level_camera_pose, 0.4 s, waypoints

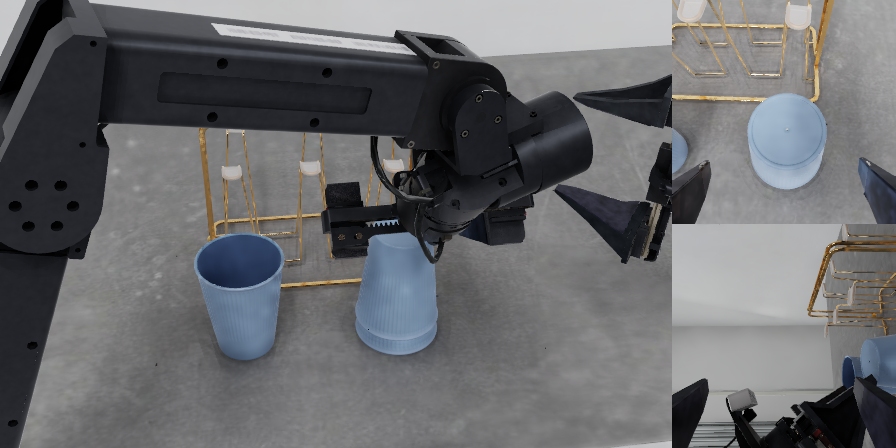R 202 363 580, -86 1 51, 0 100 -1, 87. L 67 446 574, -11 76 64, 99 1 15, 86. Camera 598, 0 61 80, 100 0 0
R551591395414501551500600499087 L517611393489576564599501515086

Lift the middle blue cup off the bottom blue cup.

R551591395414501551500600499088 L516623402489577563599501515088
